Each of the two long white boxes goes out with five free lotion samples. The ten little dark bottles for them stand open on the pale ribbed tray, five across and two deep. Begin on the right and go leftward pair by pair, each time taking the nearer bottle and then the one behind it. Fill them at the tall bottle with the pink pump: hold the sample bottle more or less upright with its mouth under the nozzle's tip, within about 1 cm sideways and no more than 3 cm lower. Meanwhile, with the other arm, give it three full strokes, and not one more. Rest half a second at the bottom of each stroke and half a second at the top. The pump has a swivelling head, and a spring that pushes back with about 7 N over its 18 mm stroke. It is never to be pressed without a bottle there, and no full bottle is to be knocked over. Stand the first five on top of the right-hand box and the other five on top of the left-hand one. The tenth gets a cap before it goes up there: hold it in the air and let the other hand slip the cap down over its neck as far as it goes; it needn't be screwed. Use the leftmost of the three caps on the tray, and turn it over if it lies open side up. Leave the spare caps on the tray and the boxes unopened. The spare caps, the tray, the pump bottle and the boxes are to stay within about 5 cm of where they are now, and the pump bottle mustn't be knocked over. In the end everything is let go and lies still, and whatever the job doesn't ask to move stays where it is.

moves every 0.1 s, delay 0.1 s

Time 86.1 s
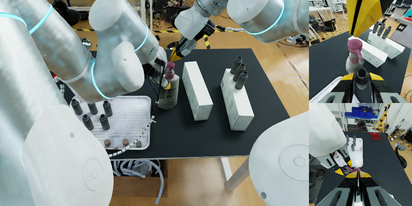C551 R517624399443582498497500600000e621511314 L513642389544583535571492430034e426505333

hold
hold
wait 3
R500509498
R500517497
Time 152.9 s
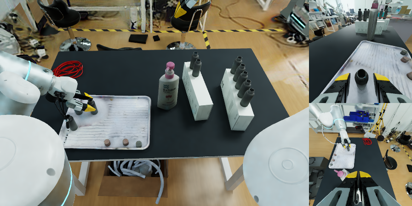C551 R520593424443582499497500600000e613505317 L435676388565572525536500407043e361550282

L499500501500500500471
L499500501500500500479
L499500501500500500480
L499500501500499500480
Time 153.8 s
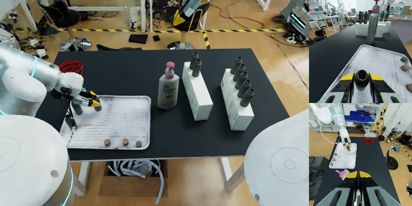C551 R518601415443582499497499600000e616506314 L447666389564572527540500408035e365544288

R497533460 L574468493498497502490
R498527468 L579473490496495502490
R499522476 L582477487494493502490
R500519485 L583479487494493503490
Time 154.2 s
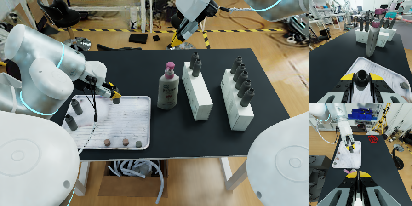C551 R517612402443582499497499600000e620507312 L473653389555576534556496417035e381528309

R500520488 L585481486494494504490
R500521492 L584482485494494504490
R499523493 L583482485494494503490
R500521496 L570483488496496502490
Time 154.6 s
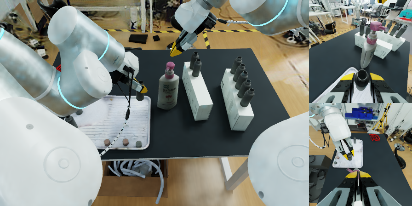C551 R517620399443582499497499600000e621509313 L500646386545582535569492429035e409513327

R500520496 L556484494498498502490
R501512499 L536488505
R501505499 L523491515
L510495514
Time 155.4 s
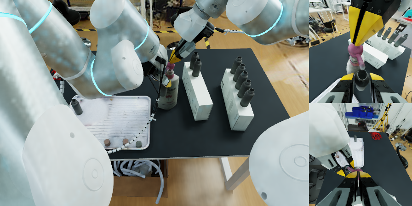C551 R517624398443582498497500600000e621511315 L513642389544583534570492429035e429505333

R501498501 L499501497500488501490
R500496502500501501500 L498502495501476502490
R500497501 L504504493501482503490
R499498500 L522506484498492500490
L522502490498498498490
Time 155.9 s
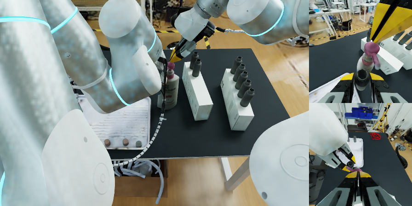C551 R517624399442582499498500600000e622511315 L511642391529583547588495454035e439505337

L515501493
L504501497
L501501498
hold
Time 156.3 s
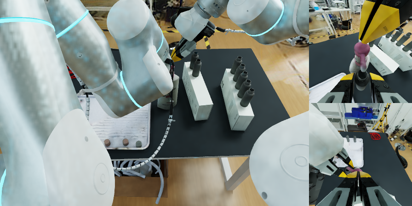C551 R517624399442582499498500600000e622511315 L513643390530583546588494453035e440507340

hold
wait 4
R500511499
R500522497
R500523494 Le491510507
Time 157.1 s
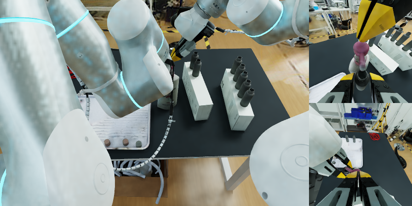C551 R517626400442581500499499600000e622512316 L513643390530583546588494453035e439508340

R500517494 Le488513510
R500511496 L508500497
R501510496 L501501499
R500508496 L497501501e492510507
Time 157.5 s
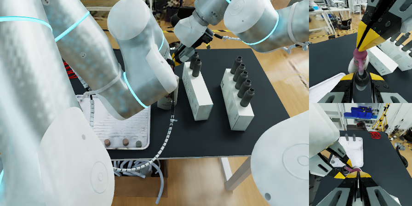C551 R516630399442581500499499600000e622514318 L514643390531583546588494453035e437510342

R501506496 L497500501e492510507
R501506496 L503500499
R501506496
R501506495 L498500501
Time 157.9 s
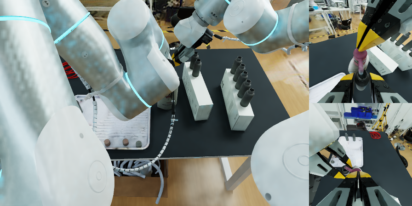C551 R516630399442581500499499600000e622514318 L513643390530583546588494453035e436512343

R501506495
R501498496
R501490496
R500485499 Le491513508
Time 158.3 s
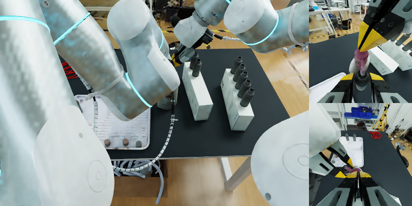C551 R516627398442581499498500600000e622513317 L512643390530583546588495453035e435514344

R501485502 Le488517511
R501492501 L506501497
R501498501
L498500501
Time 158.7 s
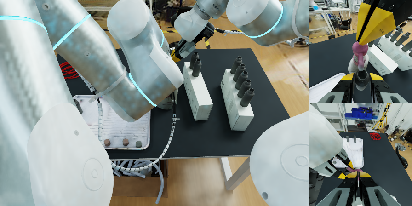C551 R516624399442581499498500600000e622512315 L514643390531583546588494453035e433516346

L497500501
hold
hold
R501510499
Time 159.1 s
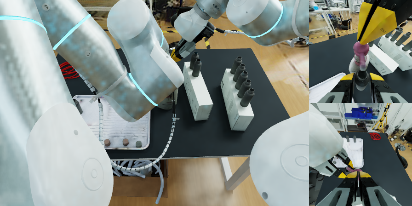C551 R516624399442581499498500600000e622512316 L513643390530583546588494453035e432517346

R500519497
R500519495 Le491515508
R500515494 Le488520511
R500510496 L506501497
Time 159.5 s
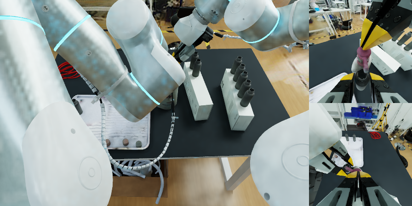C551 R516629399442581500498499600000e622513317 L513642390530583546588494453035e430520348

R500509496 L501502498
R500507497 L498501500e492515507
R500505497 L498500500e491515507
R501505496 L502501499
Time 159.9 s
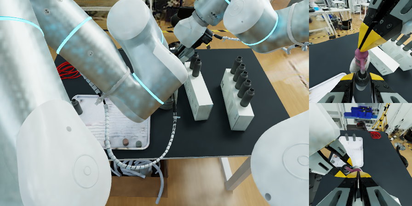C551 R516630399442581500499499600000e622514318 L513643390531583546588494453035e429522349

R501505496
R501505496 L498499501
R501505495
R501497495
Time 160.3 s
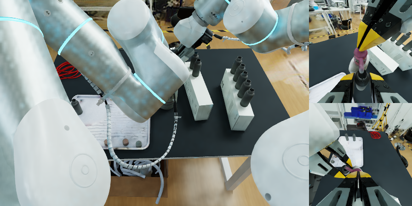C551 R516630399442581500498499600000e622513318 L513643390530583546588494453035e428524350

R501490496
R500485499 Le493515506
R500484502 Le491518508
R501491502 L504502498
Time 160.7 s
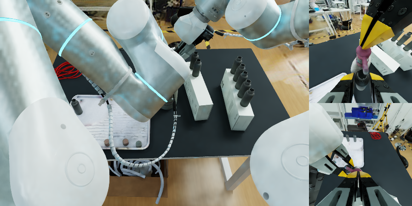C551 R516625398442581499498500600000e622512316 L513642390530583546588494453034e427526351

R501497501 L500502499
hold
hold
hold
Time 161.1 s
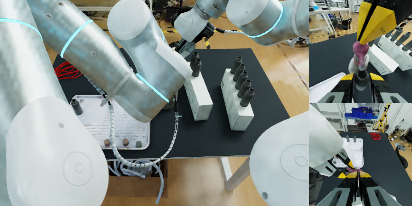C551 R516624399442582499498500600000e622511315 L513643390530583546588494453034e427528352

hold
R500510499
R500519497
R500519495
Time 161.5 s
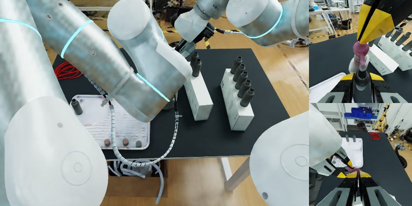C551 R517627399442581500499499600000e622512316 L513643390530583546588494453034e426529352

R499515494 Le496509503
R499510497 Le495511504
R499509496 L502501499
R500506497
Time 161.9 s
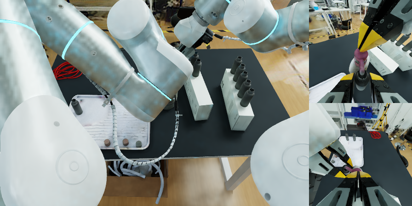C551 R517630399442581500498499600000e622513318 L513643390530583546588494453034e425531353

R500505496
R500505496
R500505496
R500505496
R500505496
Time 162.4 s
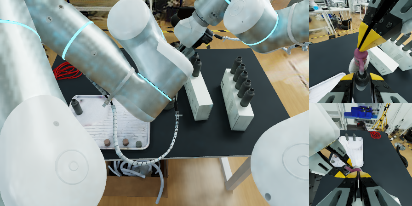C551 R517630399442581500498499600000e622514318 L513643390530583546588494453034e425531353

R500505496
R500505496
R500505496
R500505496
R500497496
R500490496
R500485500
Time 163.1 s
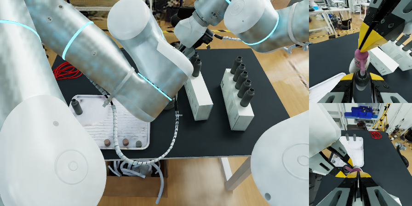C551 R517628398442582499498500600000e622513317 L513643390530583546588494453034e425532353

R500484503
R500491502 Le497507503
R500497501 Le497507503
L502501499
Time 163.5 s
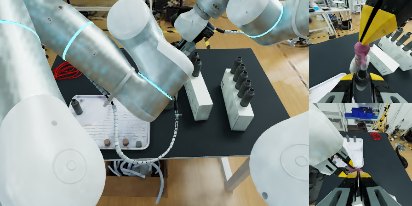C551 R517624399442582499498500600000e622511315 L513643390530583546588494453034e424533353

hold
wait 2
R500484504 L503500485504504498490
R500468507 L507500471507509497490
R503452529 L525515468507514497490
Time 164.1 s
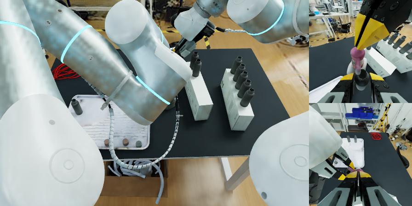C551 R516619399442582497497501600000e621510314 L516640387536578551585495447034e426537356

R506447544 L548522482509516496490
R508447555 L557522505506509498490
R507451554 L556517523502501500490
R505464542 L560502543502496498490e545538520
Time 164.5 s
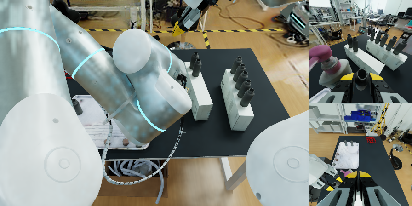C551 R519599416442582498498501600000e617506314 L534646388544573553578499437034e435549362

R503474531 L558496552501494497490e541537516
R501488515 L546498551500493497490
R499496506 L534501547500494497490
L520503532500496498490
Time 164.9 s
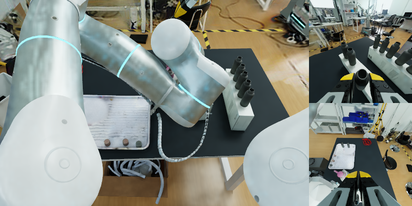C551 R520593424442582499498500600000e613505317 L550647407541572556582498443034e448559367

L511504520500497499490
L506507509
L504509505
L501507502
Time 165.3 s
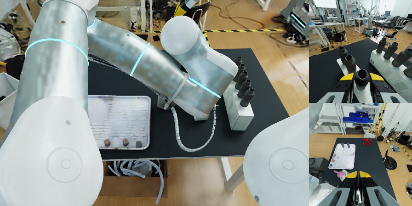C551 R520593424442582499498500600000e613505317 L553649412540571557583497445034e452562368

L499504500
hold
hold
hold
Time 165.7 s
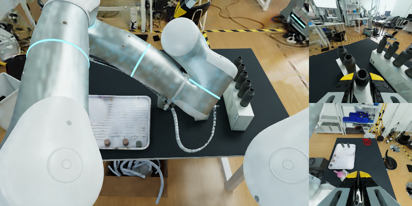C551 R520593424442582499498500600000e613505317 L553649412540571557583497445034e452563368

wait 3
L499501500500500500514
L499501500500500500513
L499501499500500500510
hold
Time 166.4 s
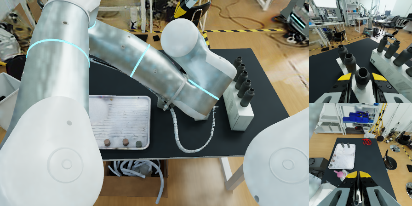C551 R520593424442582499498500600000e613505317 L552650412540572557584497445046e452562368

hold
hold
L494492487
L488485473
L499483451501508500500
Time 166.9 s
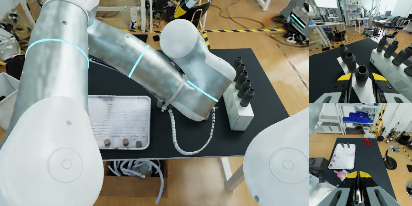C551 R520593424442582499498500600000e613505317 L550647405541571557583497444046e450561368

L512484437502515500500
L491494437502522500500
L465502444502527500500
L425511466502518505511
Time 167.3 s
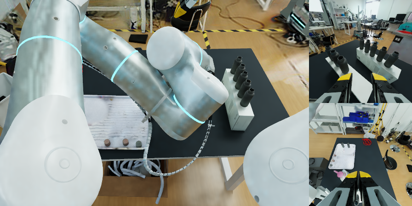C551 R520593424442582499498500600000e613505317 L549643382560567543560498420049e436553363

L408513482500508506511
L408513489500503504506e416478459
L407513491499500503500e414489452
L408517490498499504500
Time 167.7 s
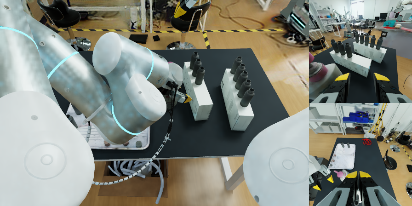C551 R520593424442582499498500600000e613505317 L520646375562569537551500414057e406543346

L409513492499498503500
L412511492499499502500
L411509494499498501500
L410506497499497501500
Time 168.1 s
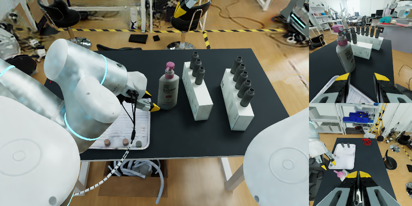C551 R520593424442582499498500600000e613505317 L492651369564570532545500411057e380539316

L410505498500497500500e455479380
L408504501501497501500
L403507503501496502500
L405505503501497502500
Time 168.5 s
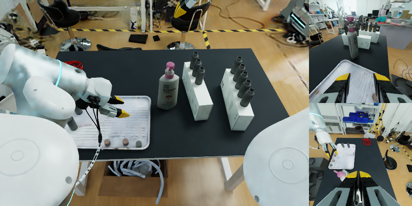C551 R520593424442582499498500600000e613505317 L467654365565571528541498409057e369533283

L408505501501497502500e503493414
L408506503502498502500e505498430
L407508503502498502500
L410509504501498502500
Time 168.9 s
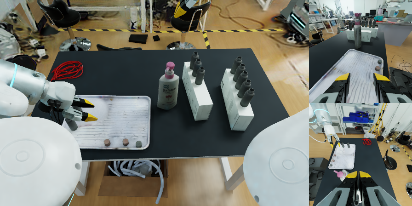C551 R520593424442582499498500600000e613505317 L434657363566570525537499407057e370530256

L415510503500499503500
L432510506500499503500
L448509507500499502500
L474505504
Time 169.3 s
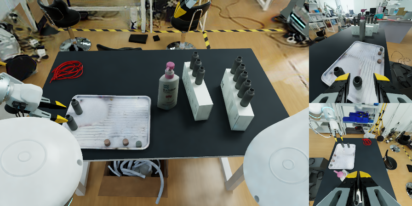C551 R520593424442582499498500600000e613505317 L411660364565572525537500407057e371529251

L489503503
hold
hold
hold
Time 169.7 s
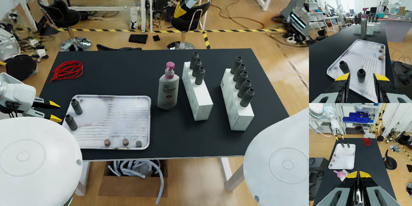C551 R520593424442582499498500600000e613505317 L410661365564572526537500407057e369532252

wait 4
L505512502
L510525504
L516531502
L516530502
L513525502
